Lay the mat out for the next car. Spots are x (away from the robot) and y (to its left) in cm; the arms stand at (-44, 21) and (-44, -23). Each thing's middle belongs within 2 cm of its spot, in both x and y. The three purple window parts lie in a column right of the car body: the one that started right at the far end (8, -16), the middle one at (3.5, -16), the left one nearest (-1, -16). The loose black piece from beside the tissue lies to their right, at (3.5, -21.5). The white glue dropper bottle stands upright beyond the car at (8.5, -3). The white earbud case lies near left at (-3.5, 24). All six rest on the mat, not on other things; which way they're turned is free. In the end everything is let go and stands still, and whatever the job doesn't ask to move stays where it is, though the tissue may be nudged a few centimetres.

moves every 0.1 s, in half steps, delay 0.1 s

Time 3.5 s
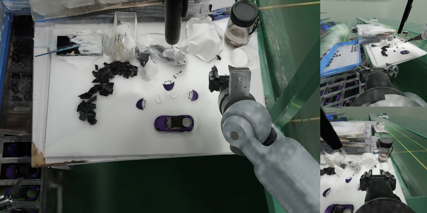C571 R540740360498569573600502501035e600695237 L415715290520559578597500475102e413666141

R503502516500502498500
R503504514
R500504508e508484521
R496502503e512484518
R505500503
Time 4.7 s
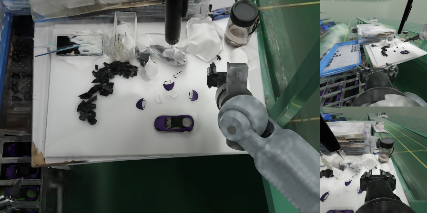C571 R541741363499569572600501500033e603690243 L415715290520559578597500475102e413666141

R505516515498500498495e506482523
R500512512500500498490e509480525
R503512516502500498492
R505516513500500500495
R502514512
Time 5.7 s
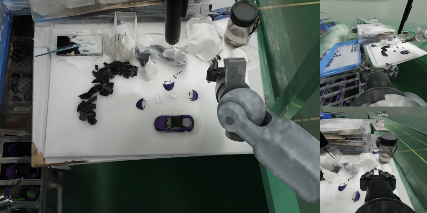C571 R542747369500569572600501500022e604685250 L415715290520559578597500475102e413666141

R498504500500500500494
R498504498500500500494e501494508
R498504498500500500489e503494507
R500504500498500498490
R502504500498500498492
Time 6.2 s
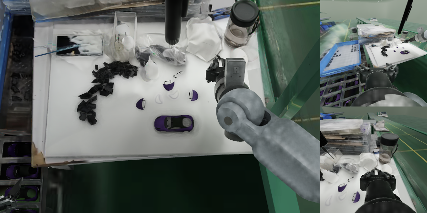C571 R541747369499569572600501500012e604685250 L415715290520559578597500475102e413666141

R502502500500500500494
R500502498500500500495
R500502498500500500495
R500502498500500500504
hold
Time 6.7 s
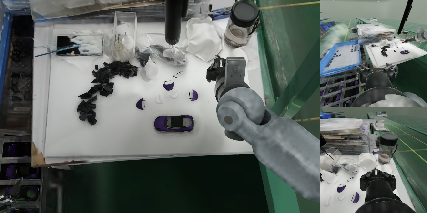C571 R541747369500569572600501499010e604684251 L415715290520559578597500475102e413666141

hold
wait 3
R499496496
R499490492
R498474488
R497462484
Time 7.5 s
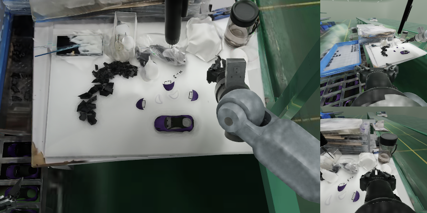C571 R541746368500569572600501499010e605684250 L415715290520559578597500475102e413666141

R498464488e519482503
R496474491e518480507
R498484498
R496490503
R498496502
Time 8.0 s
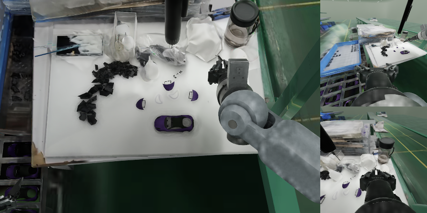C571 R541741365500570572600501499010e608682250 L415715290520559578597500475102e413666141

R498494502
R498494502
R498496502
R498496502
R498496502
R498496502
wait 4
R504500487500502500500
R509500474500506500500
R515502450498512500500
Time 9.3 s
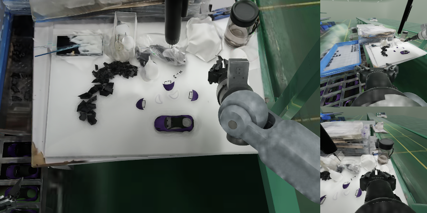C571 R542740364501569572600501498010e608682249 L415715290520559578597500475102e413666141

R518500435498516500500
R517498428500518500500
R517500428500518502500
R515502428500516502500
R519500429500516500500
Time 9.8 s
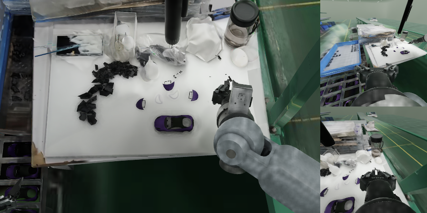C571 R548740347514569571598501481010e610685240 L415715290520559578597500475102e413666141

R517502430498516500500e497524452
R513504441500514500500e493526452
R508506456500510502500
R504514467
R507516474500502500500
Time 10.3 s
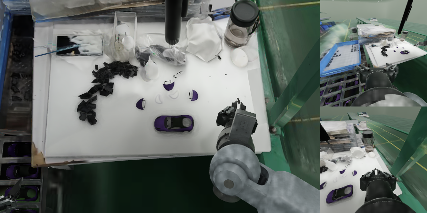C571 R551741334521569569596501471010e610689232 L415715290520559578597500475102e413666141

R508520476
R504518479498502500500e493514475
R505516483e491514473
R502512487
R500512492
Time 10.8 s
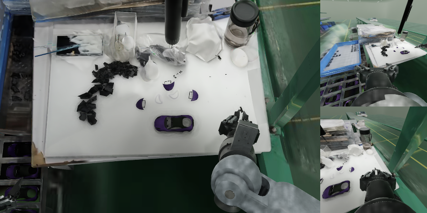C571 R553745329522570568595500469010e610690227 L415715290520559578597500475102e413666141

R499512496
R501516496
R503516495e491512483
R503512493500502500514e491512483
R501508496500502500513
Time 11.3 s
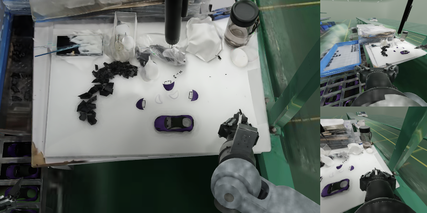C571 R553746329522569569595501469011e610691225 L415715290520559578597500475102e413666141

R502504500500500500509
R502504500
R502504498
R502504498
R502504500
R502504500
R502504498
R502504498
R502504500
R502504500
R502504498
R502504498
R502504500
R502504500
R502504498
R502504498
R502504500
R502504500
R504494499
R504482497
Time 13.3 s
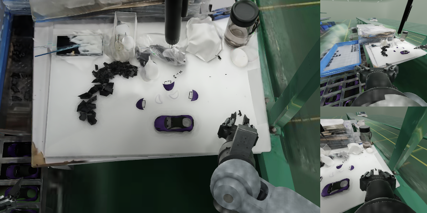C571 R553747329522569569595501469021e609692224 L415715290520559578597500475102e413666141

R498462509
R492448520504498499500e486510503
R483452542508494499500e477516506
R474472548508492499500
R480484555508492499506
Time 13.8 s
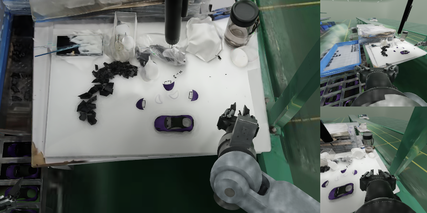C571 R550737335520567572596501473021e607693226 L415715290520559578597500475102e413666141

R487488561507492497506
R501494561506492497520e489504516
R508498553504492497517e494502511
R515502536502496500511
R514504530500498500522
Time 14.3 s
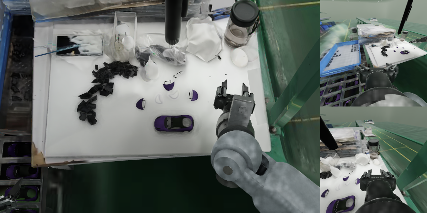C571 R548735348515563576598501480042e605693231 L415715290520559578597500475102e413666141

R518502529500498498520
R517502527500498498514
R516504521
R514504518500498498500
R510502512
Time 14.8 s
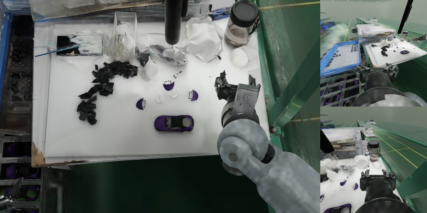C571 R550735353513563577598501482062e606692234 L415715290520559578597500475102e413666141

R512502510500498500508
R510502510500498500508e512486510
R513502514500500498506e512486512
R509502515
R505504507
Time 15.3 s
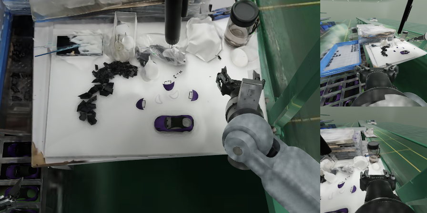C571 R552735357512563577599501484070e607690236 L415715290520559578597500475102e413666141

R504504501
R502504500
R502504500
R502504500
hold
hold
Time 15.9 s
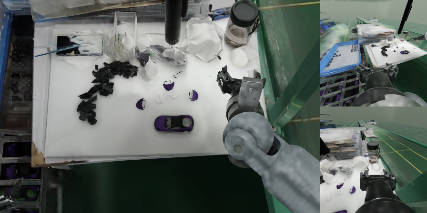C571 R552735357513563577599500483070e607689236 L415715290520559578597500475102e413666141

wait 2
R502506510
R503512518
R507524535
R505532548
R509536545
R507532537
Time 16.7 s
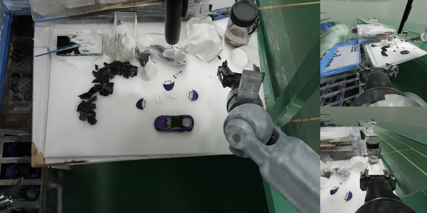C571 R554741364512563577599500484070e605690239 L415715290520559578597500475102e413666141

R505526526
R501520518
R500510510500500500494
R497502505500498500494
R496498503500498500488
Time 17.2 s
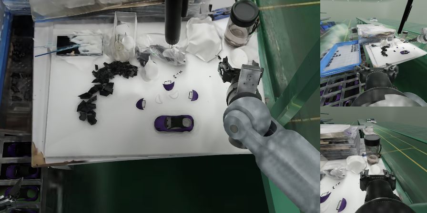C571 R555746369512563577599500484066e603690242 L415715290520559578597500475102e413666141

R498498500500500500488
R500498500500500500488
R498498500500500500488
R498498500500500500488
R498498500500500500488
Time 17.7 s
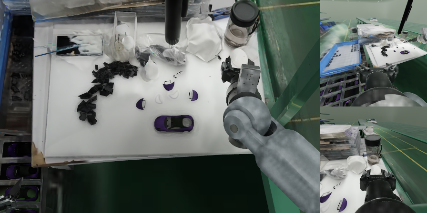C571 R555746369512563577599500484049e603690242 L415715290520559578597500475102e413666141

R498498500500500500488
R500498500500500500494
R500498500500500500494
R499492496500500500494
R499486494500500500504
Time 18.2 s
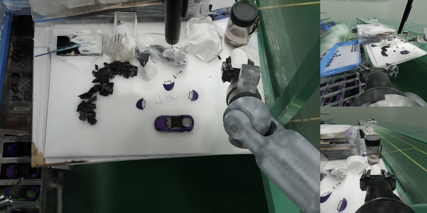C571 R555746369512563577599500484048e603690242 L415715290520559578597500475102e413666141

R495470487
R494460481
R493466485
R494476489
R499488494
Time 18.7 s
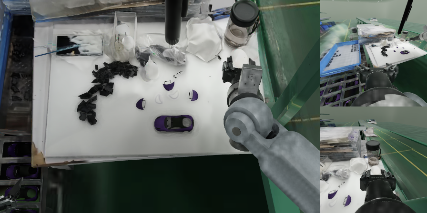C571 R554739366513563577599500484043e605689241 L415715290520559578597500475102e413666141

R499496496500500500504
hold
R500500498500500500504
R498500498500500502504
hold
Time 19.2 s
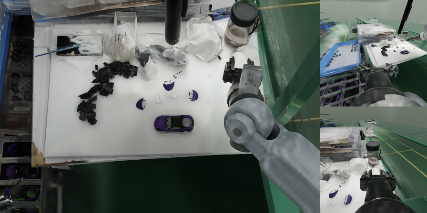C571 R554739365513563577599500484035e605689241 L415715290520559578597500475102e413666141

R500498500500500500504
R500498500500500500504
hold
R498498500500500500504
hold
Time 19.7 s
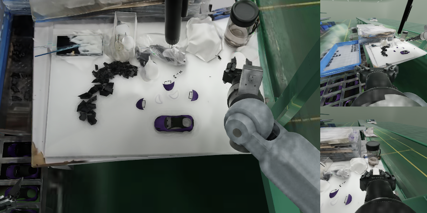C571 R554739365513563577599500483026e605689240 L415715290520559578597500475102e413666141

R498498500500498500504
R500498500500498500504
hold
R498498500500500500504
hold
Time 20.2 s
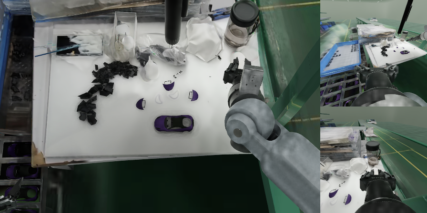C571 R554739365513563577599500484018e605689240 L415715290520559578597500475102e413666141

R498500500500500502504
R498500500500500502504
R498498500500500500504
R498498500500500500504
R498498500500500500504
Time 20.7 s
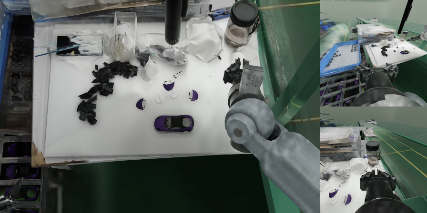C571 R554739365513563577599500484009e605689240 L415715290520559578597500475102e413666141

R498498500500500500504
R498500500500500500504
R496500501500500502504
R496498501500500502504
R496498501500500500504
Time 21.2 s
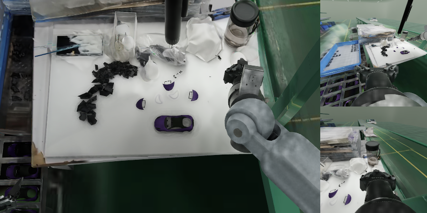C571 R555739365513563577599500483000e605689240 L415715290520559578597500475102e413666141

hold
R497498496500498502516
R499498492500496502516
R500498488500494500540
R500498488500494500540
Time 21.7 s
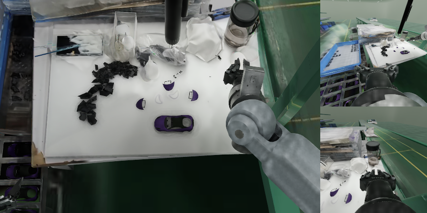C571 R554738364511563577599501486023e607688239 L415715290520559578597500475102e413666141

R499498486500494500531
R497498486500494500513
R498500488500494500519e520484496
R498500488500494500516e520484498
R499496494500496500511
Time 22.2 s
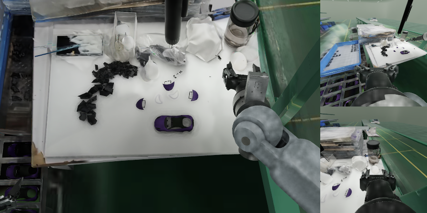C571 R554738361508563577599501490062e610687238 L415715290520559578597500475102e413666141

R498494500
R496496501
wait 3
R498506509
R497514515
R499522518
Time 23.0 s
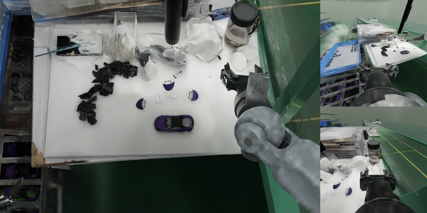C571 R554739361506563577600501491069e611685238 L415715290520559578597500475102e413666141

R499522518502498500500
R501520516
R502518512
R498514511
R497508507
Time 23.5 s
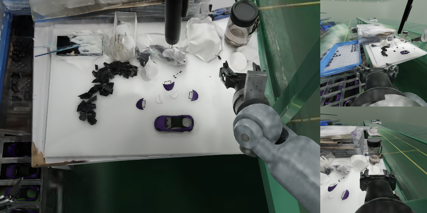C571 R554743365506563578600501492069e609686240 L415715290520559578597500475102e413666141

R499508506
R500508508
R500512510
R500508508
R501504504500500500492
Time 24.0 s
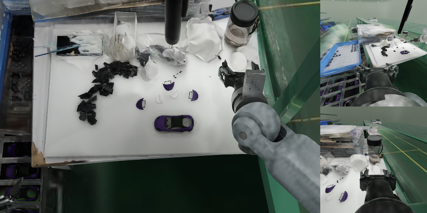C571 R554746367506563578600501492069e608687240 L415715290520559578597500475102e413666141

R500502502500500500492
R500502502500500500484
R500500502500500500484
R500500502500500500484
R500500502500500500484
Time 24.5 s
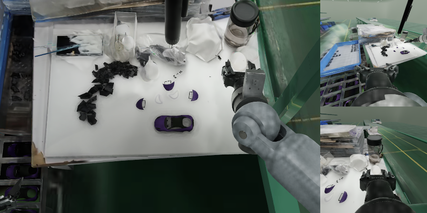C571 R554746367506563578600501492049e608687241 L415715290520559578597500475102e413666141

R500500500500500500484
R500500500500500500484
R500500502500500500492
R498500500500500500492
R498500500500500500492
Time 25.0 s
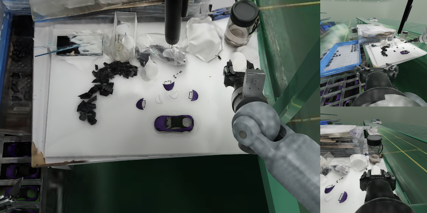C571 R554745367505563578600501492043e608687241 L415715290520559578597500475102e413666141

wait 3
R500494498
R499488494
R496472489
R495460483
R495464487
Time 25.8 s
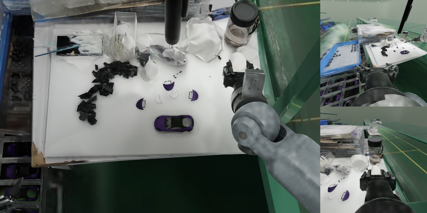C571 R553741365506563578600500492043e609686240 L415715290520559578597500475102e413666141

R496476489
R501490494
R502496498
hold
hold
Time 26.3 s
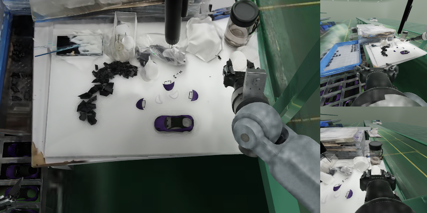C571 R552738364505563578600501493043e610686239 L415715290520559578597500475102e413666141

R497498486
R489494474
R477490455
R469484443
R463484436
R460484436
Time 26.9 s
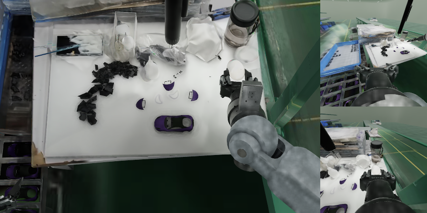C571 R549736354506563578600500492043e611687236 L415715290520559578597500475102e413666141

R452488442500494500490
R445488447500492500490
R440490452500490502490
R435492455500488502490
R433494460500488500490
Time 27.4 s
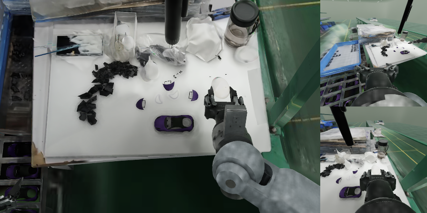C571 R536732340502562578600500498043e610689232 L415715290520559578597500475102e413666141

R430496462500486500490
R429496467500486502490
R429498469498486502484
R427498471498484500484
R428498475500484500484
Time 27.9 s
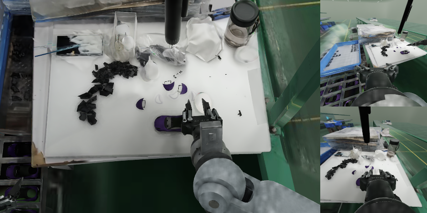C571 R519732332492563577599500510025e605692233 L415715290520559578597500475102e413666141

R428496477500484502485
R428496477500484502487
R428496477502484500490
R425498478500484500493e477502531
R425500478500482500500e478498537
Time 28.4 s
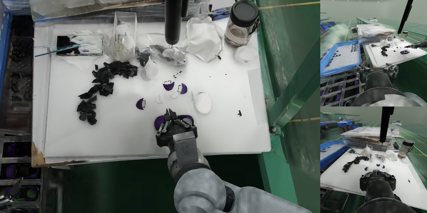C571 R501731326481563575597501524000e599695237 L415715290520559578597500475102e413666141

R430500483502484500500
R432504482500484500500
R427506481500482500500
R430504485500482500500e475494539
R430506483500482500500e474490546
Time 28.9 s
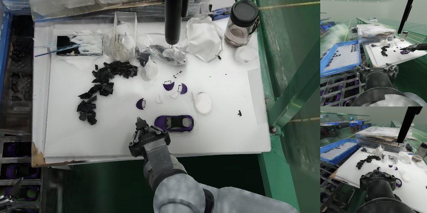C571 R483732321469563571592501539000e593696244 L415715290520559578597500475102e413666141

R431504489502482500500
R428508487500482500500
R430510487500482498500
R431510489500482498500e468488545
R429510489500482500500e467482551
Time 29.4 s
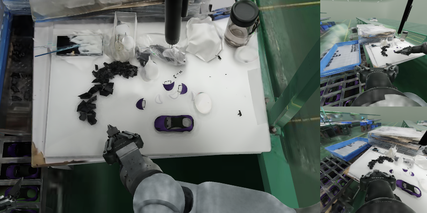C571 R465734317458563565585501553000e585694253 L415715290520559578597500475102e413666141

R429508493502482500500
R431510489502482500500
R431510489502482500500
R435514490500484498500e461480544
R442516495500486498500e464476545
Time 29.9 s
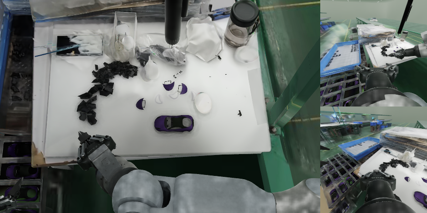C571 R448736314448563558575501566000e577692261 L415715290520559578597500475102e413666141

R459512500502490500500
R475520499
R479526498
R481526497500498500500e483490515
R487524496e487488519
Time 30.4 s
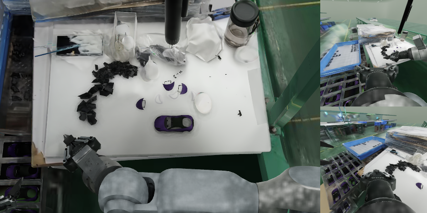C571 R440740313445562556572501569000e572690266 L415715290520559578597500475102e413666141

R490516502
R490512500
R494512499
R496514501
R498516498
